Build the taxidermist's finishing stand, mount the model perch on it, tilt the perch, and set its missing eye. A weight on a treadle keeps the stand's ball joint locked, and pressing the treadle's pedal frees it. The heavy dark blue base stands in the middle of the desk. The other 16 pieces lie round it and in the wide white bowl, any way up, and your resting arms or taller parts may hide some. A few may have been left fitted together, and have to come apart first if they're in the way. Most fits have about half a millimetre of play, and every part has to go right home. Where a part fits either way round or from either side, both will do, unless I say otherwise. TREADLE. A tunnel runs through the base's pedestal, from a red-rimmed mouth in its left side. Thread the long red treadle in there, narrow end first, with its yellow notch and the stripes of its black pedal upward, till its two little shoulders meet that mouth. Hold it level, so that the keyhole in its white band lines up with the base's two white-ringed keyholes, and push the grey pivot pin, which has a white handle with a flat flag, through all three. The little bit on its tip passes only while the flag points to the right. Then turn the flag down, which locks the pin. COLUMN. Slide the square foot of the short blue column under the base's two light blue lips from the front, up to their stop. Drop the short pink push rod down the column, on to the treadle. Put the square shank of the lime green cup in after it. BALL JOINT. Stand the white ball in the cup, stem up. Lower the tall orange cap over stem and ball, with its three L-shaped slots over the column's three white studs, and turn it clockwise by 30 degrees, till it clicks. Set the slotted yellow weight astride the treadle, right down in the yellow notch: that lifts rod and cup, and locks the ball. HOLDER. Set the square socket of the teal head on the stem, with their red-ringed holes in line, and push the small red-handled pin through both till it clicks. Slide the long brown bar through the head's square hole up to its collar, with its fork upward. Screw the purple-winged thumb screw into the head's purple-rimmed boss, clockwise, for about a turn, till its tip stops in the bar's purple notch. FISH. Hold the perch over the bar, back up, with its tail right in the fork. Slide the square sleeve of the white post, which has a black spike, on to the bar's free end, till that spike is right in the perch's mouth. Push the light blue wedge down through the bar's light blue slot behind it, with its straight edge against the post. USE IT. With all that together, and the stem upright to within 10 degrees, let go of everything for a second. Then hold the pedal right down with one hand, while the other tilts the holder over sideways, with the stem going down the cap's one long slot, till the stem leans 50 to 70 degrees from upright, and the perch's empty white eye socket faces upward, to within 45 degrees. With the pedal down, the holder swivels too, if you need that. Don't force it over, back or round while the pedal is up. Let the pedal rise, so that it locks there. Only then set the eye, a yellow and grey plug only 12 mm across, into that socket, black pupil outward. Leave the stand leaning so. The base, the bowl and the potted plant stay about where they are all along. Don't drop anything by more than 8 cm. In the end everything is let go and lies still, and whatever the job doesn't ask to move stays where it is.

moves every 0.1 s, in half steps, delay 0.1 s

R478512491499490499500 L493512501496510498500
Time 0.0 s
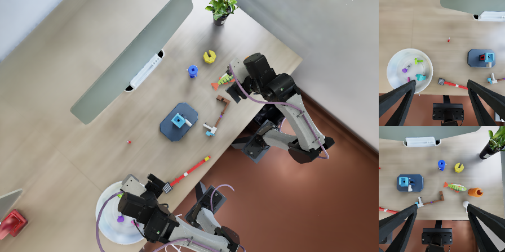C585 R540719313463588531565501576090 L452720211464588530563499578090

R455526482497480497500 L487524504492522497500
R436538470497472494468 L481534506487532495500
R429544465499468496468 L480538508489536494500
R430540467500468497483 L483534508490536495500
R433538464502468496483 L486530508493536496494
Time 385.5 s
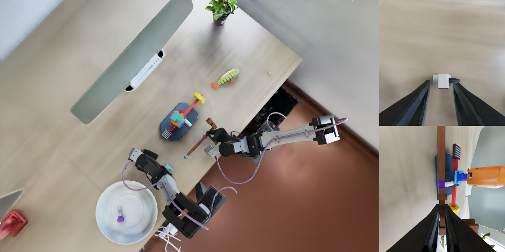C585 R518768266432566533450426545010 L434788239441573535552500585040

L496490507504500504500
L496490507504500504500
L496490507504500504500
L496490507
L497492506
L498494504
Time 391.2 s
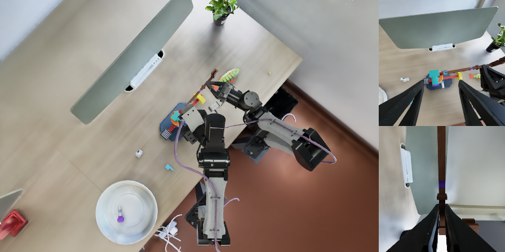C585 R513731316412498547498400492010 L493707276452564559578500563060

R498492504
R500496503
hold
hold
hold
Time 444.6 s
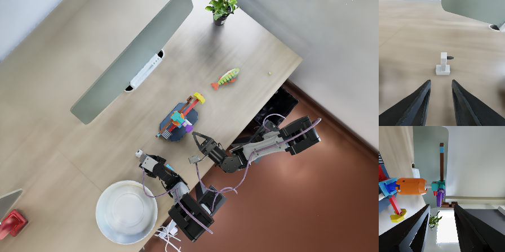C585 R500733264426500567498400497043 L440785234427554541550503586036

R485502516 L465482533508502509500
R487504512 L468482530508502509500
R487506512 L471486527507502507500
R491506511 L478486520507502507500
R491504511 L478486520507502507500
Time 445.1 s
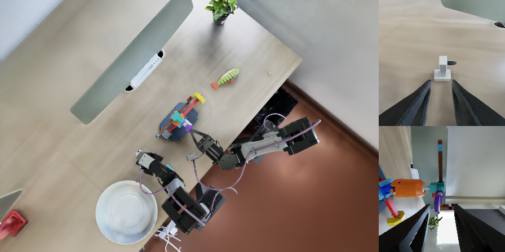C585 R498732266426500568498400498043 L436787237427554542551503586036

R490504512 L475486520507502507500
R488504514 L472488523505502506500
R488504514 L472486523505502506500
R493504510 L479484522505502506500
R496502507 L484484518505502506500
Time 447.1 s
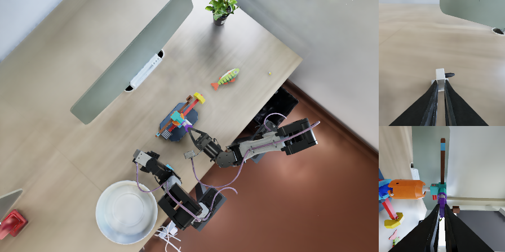C585 R495733268426501567496400497008 L432786240425550544551502586010

R499498501
R496498504
R496498504
hold
hold
hold
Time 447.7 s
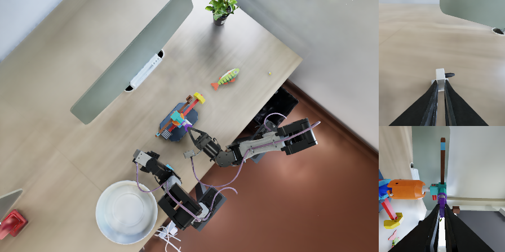C585 R495733269426501567496400497008 L432786240425550544551502586010

R499498501488500511493
R499500501477500522493
R499500501443500553493
R499500501415500579493
R499500501393498600493
R499500501382498611493
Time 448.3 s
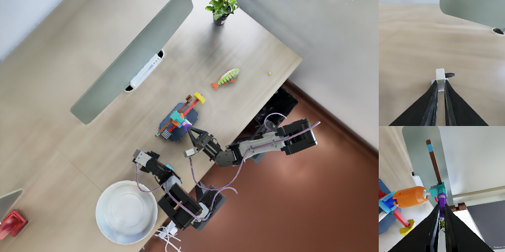C585 R495733269426501567519404522008 L432786240425550544551502586010

R499498501376498616493
R499498501373498619493
R499500501371498620493
R499498501370498622493
R499498501370498622493
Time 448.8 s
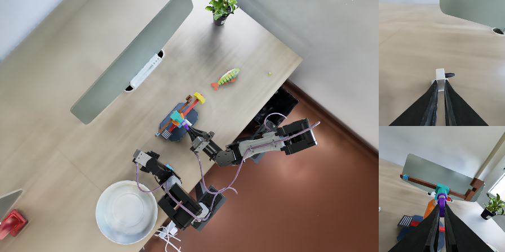C585 R495733269426500567565472571008 L432786240425550544551502586010

R499498501370498622493
R499498501370498622493
R500498500370498622493
R500498500370498622493
R500498500370498622493
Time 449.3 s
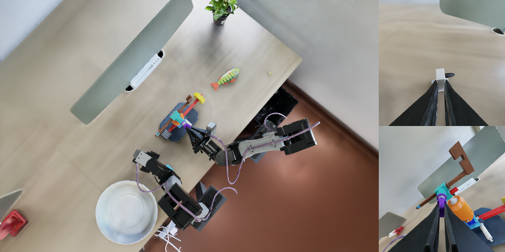C585 R494733270426500568549569553008 L432786240425550544551502586010

R500500500370498619493
R500500500370498619493
R500500500406500587493
R500500500443500553493
R500500500471500527493
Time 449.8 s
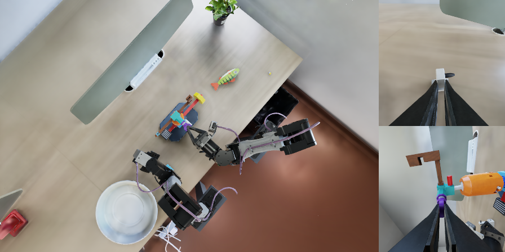C585 R494733270427500568488598486008 L432786240425550544551502586010

R501500499485500514493
R501500499493500507493
hold
hold
hold
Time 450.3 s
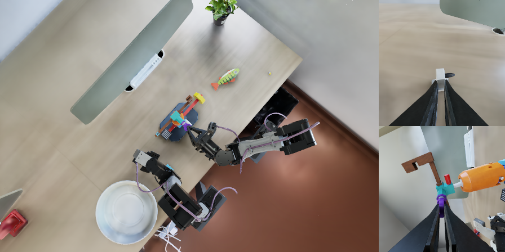C585 R494733270427500568482596479008 L432786240425550544551502586010

hold
R500500500501500499539 L500500500500500500514
R500500500501500499539 L500500500500500500513
R500500500500500500527 L500500500500500500511
hold
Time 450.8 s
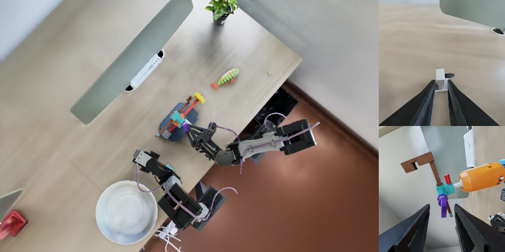C585 R494733270427500568481596479045 L432786240425550544551502586022

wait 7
R500500500534500469500 L499500501500498500500
R501500499566502439500 L496502501500494500500
R501500499595502414500 L494502503501490499500
R500500500608502402500 L494504503501488499500
R500500500615502395500 L496504501500486497500
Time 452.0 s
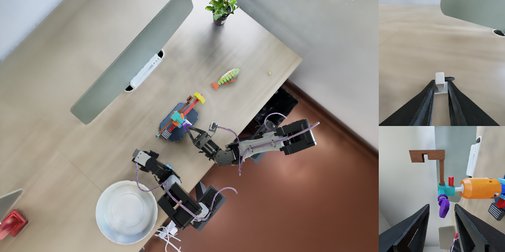C585 R494733270427500568507599508045 L431786241424549543550501587022

R500502500617502391500 L496508496500484497500
R501504499618502389500 L499510493497488497500
R501504499620502388500 L502512490496490496500
R501504499621502387500 L502512490496494496500
R500504500621502387500 L503510492497496497500
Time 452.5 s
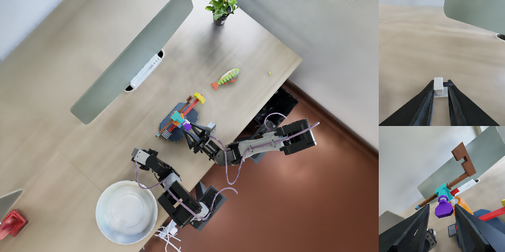C585 R494732270426499568558550564045 L430785241422548540546500589022

R501504501621502387500 L503508494
R501502499620502388500 L503508494
R501502499620502388500 L504508496
R501502499620502388500 L503508497
R501502501620502388500 L503506497499500499495
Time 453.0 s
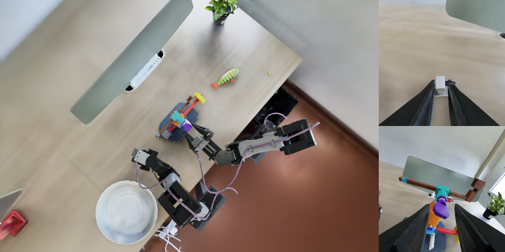C585 R494732270426499567560456566045 L430786241422549538544501590022

R503502500620502388500 L501504499499500499495
R501502499586502419500
R501500499554500449500
R501500501526500475500
R501500501513500488500
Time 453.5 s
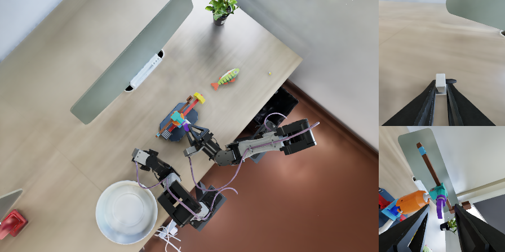C585 R494733270426500567523406526045 L430787241422550538544501590018

R501500499506500495500
hold
R501500499501500499460 L500498500500500500483
R501500501500500500460 L500498500500500500483
R501500501499500501475 L500498500501500501492
